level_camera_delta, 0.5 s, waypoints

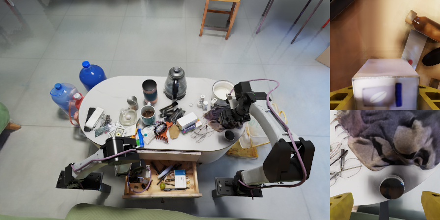R 321 776 387, -1 99 16, 99 -1 13, 70. L -168 1117 184, 25 97 1, 2 1 -100, 47. Camera 901, -1 87 50, 100 1 0

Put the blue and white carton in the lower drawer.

R489500520500500500467 L500500500500500500519
